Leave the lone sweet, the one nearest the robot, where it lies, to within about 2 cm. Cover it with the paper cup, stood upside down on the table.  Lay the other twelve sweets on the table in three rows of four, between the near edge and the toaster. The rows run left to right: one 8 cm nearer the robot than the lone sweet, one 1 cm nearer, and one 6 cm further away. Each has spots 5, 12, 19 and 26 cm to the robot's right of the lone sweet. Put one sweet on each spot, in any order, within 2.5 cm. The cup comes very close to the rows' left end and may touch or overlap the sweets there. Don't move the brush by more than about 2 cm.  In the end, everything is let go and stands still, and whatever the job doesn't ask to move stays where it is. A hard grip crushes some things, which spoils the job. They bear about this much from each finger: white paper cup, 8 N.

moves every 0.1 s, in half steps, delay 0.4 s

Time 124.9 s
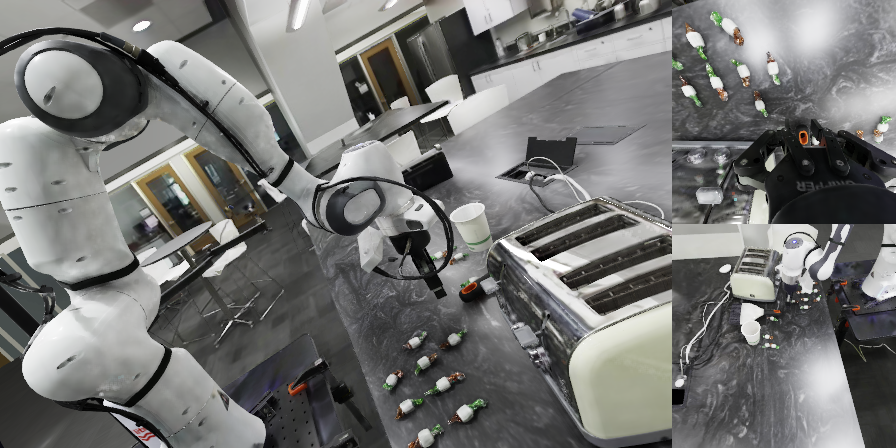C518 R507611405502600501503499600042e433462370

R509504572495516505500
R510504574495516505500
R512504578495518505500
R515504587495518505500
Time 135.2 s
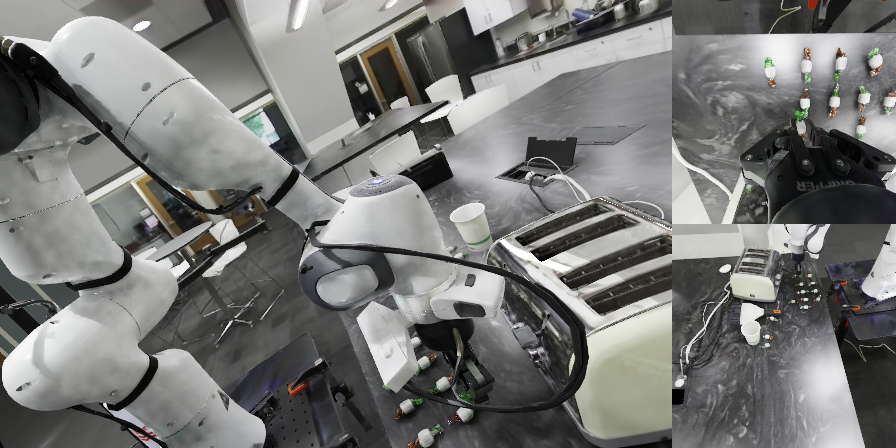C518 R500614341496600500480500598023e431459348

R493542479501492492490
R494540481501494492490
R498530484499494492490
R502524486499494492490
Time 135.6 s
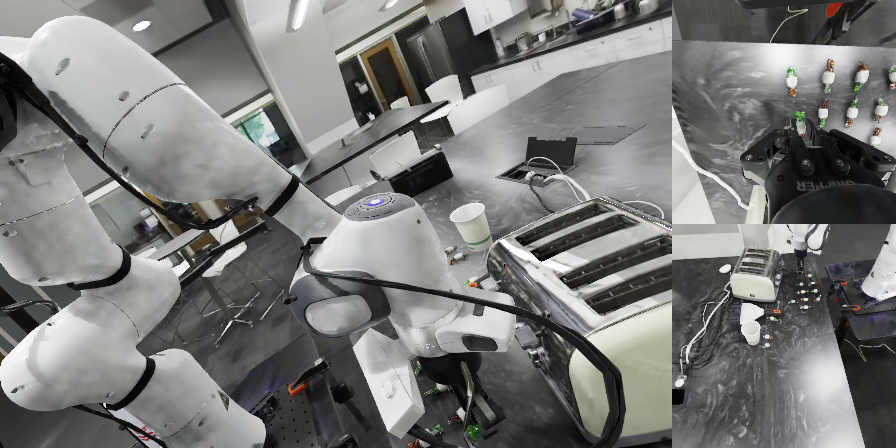C518 R498616331496600500477499597023e432460344

R505520491499494492490
R507518493499492492490
R507518493499492494490
R507518493499492494490
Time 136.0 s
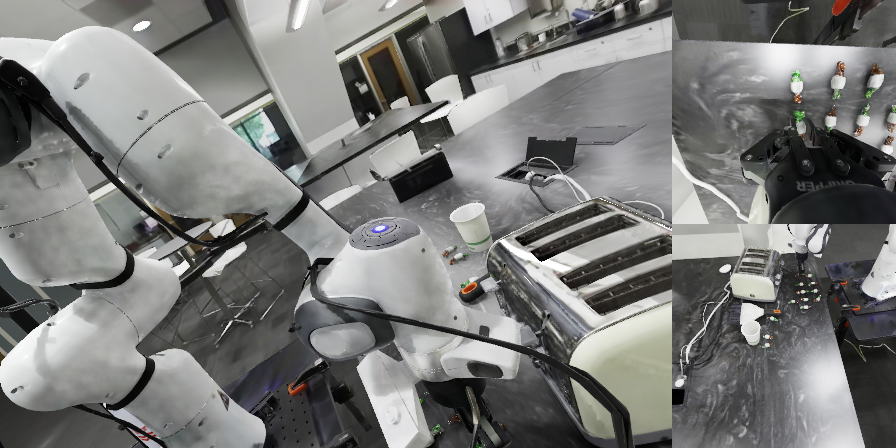C518 R496622329497600500477499597023e435463342

R507516493499492494490
R507512495499492492490
R506506497499492492490
R504502497499492492490
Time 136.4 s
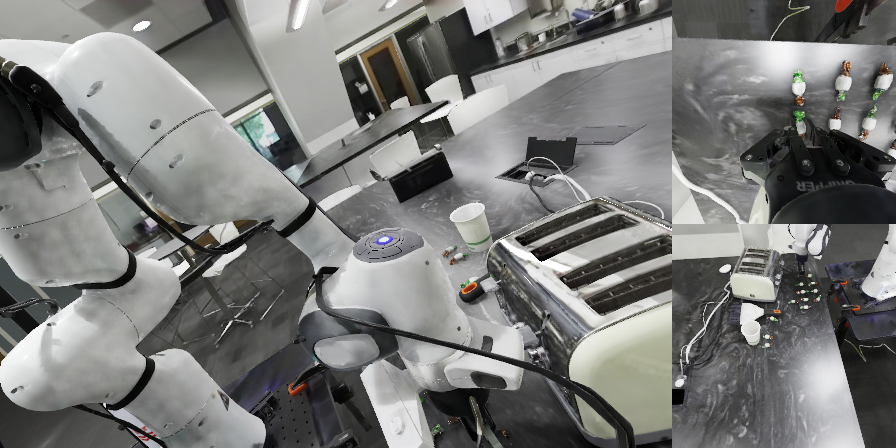C518 R496625329497600500477499597023e438465341

R505498495499492494490
R505498495499492494490
R504498497499492494490
R504498497499492494490
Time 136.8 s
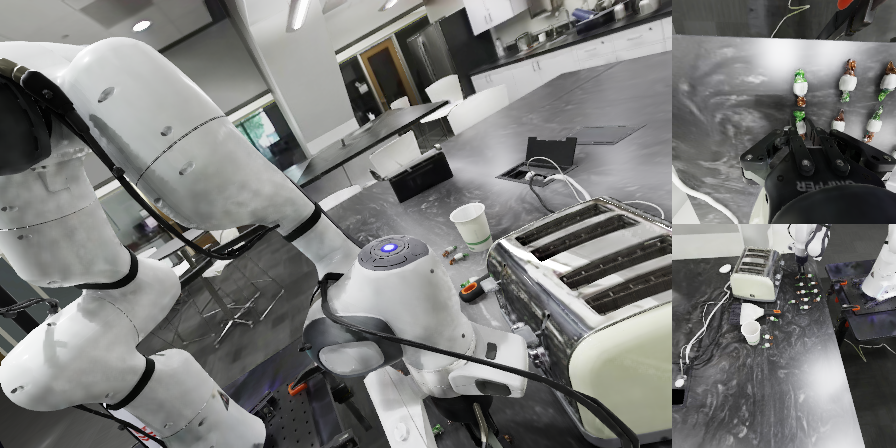C518 R496627329497600500477499597023e439466341

R504498497499492494490
R504498497499492494490
R503498496499492494490
R503498496499494494490
R498498498
R496498497
R494498497
R494498497
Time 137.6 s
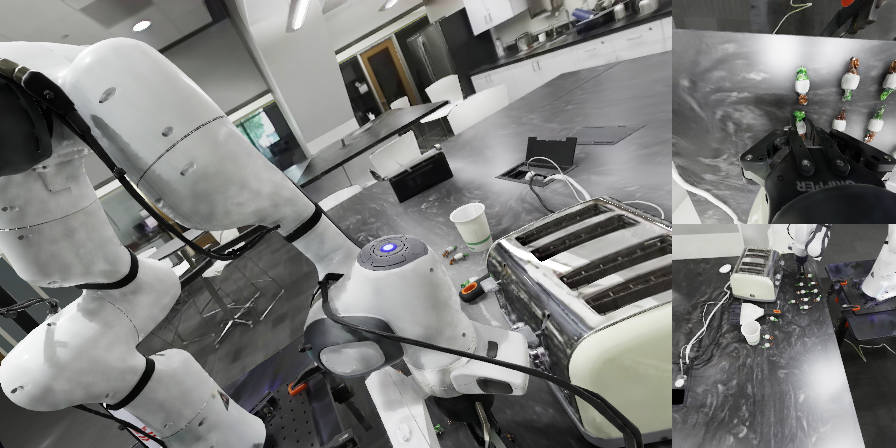C518 R498627329498600500475500597023e439466341

R494498497500498498519
R492498497500498498519
R494498499500498498519
R496498499500498498511
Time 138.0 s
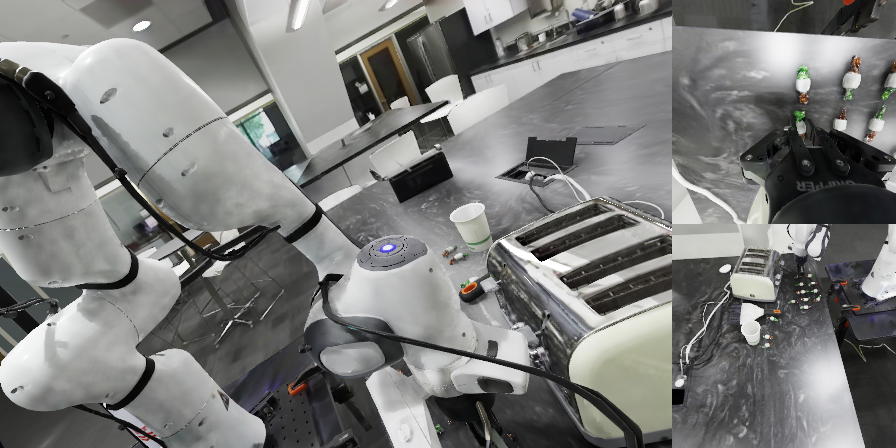C518 R498627329499600500475500597023e440466341

R496498501
R496496501
R496496501
R496496501
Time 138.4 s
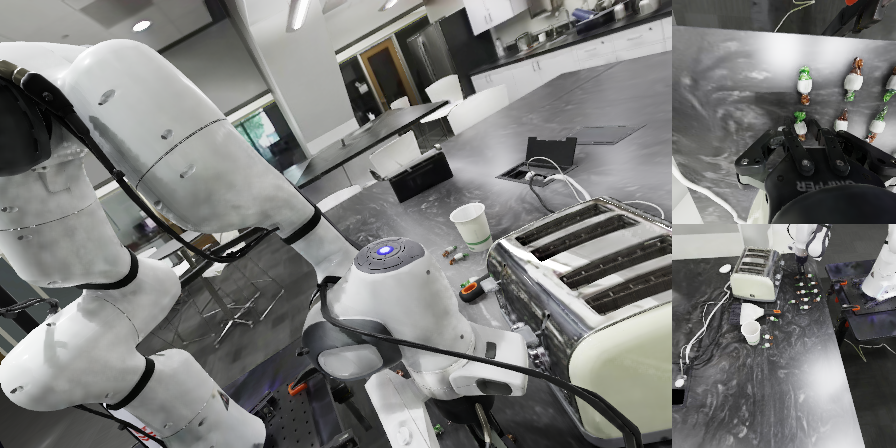C518 R498627328500600500474500597041e440466340

R496496501
R496496501
R496496501
R498496502
R501462508
R502428512
R509404552502498498494
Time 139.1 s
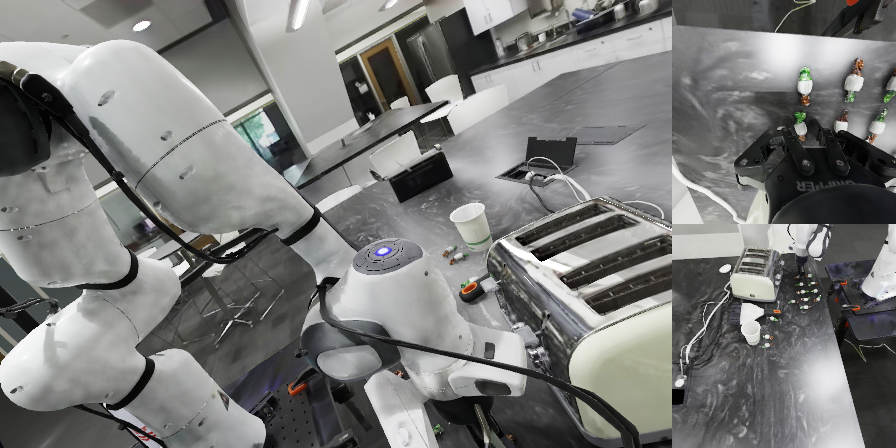C518 R497627328500600500474500596042e439466340

R511392588502496500494
R508414610
R505442616502500500500
R503466613
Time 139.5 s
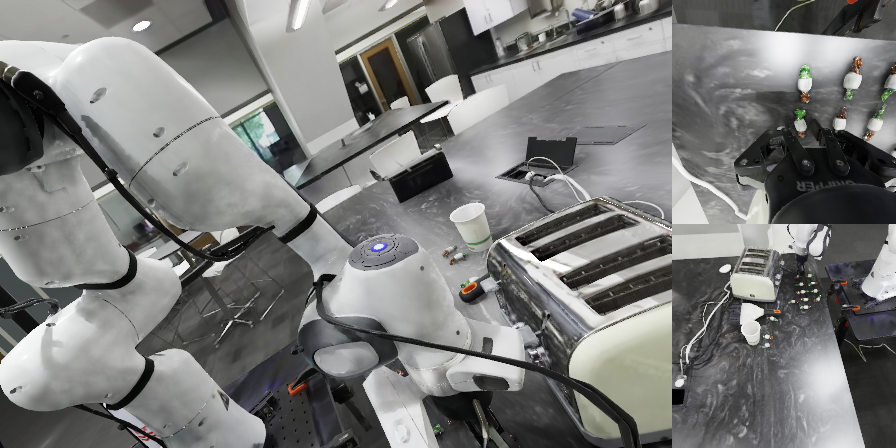C518 R499624329502600500473501596041e437465341

R499484587
R503490583504504503500
R507492586
R512492596502502500500
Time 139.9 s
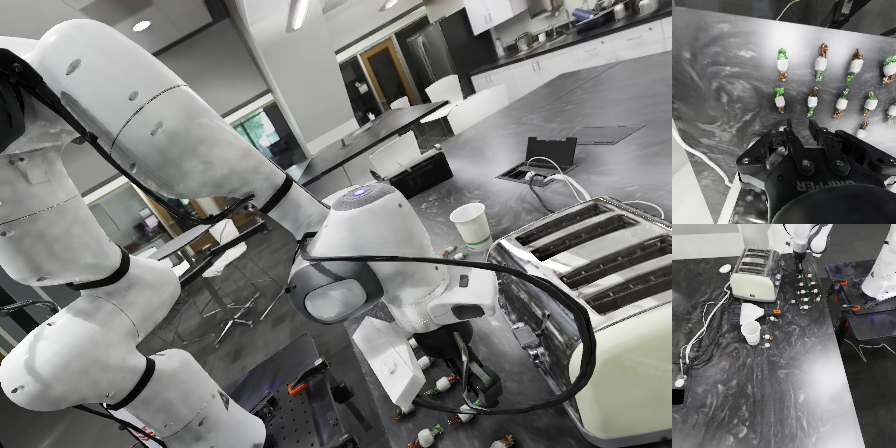C518 R502613342504600500468501595036e430459347

R513492582
R519492587
R525494590502502498500
R528494596
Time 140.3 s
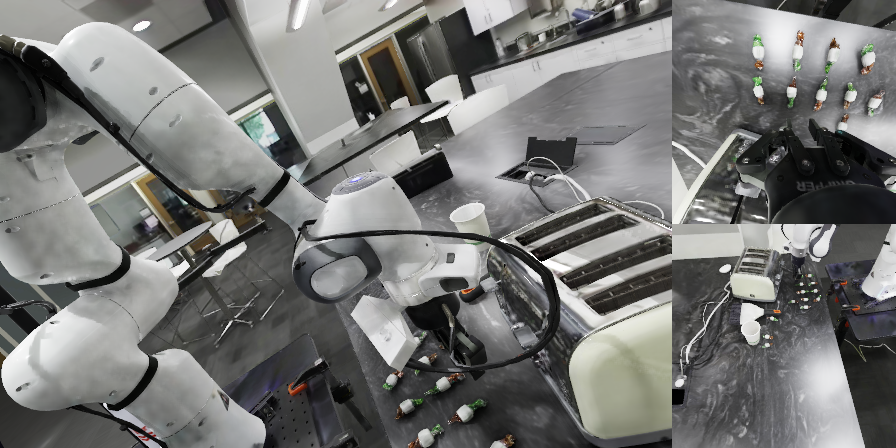C518 R503612354505600501467501594036e430458351

R524498582
R525502586500502498500
R527506590500502500500
R529508599502500498500
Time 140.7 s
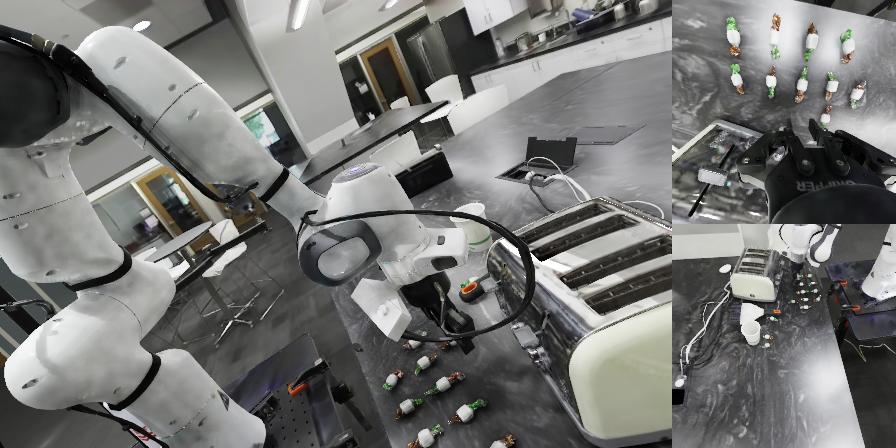C518 R504612366506600502465500594036e430458354

R528508582
R527508584
R529508588500502500500
R531508601500502498500
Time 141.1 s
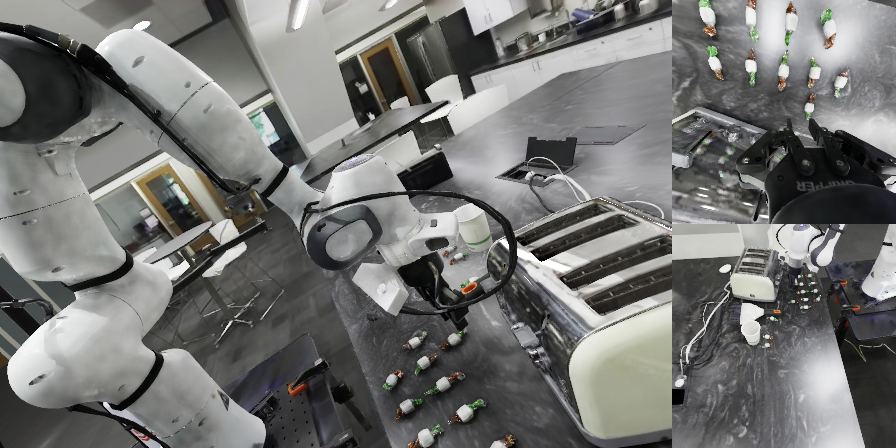C518 R507610378508600503463500593036e431459358

R525510586
R525510586500502500500
R527510584500502500500
R532510591500500500500
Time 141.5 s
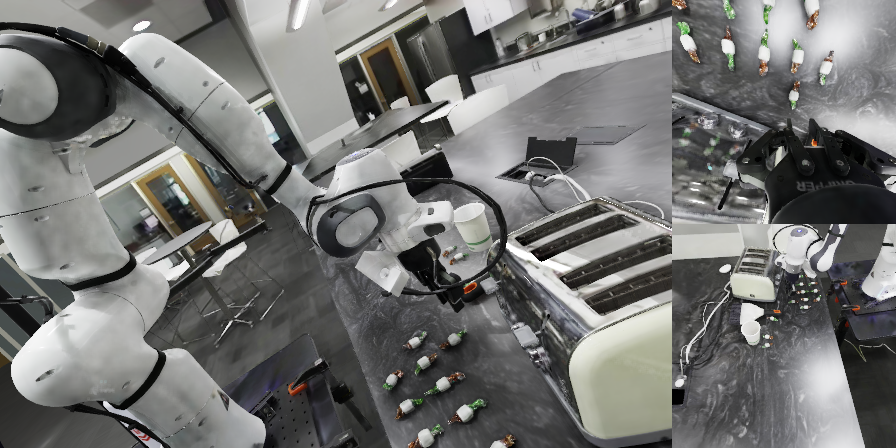C518 R509610389509599504461500592036e433460362

R526510576
R526512580
R525512584498502502500
R526510594
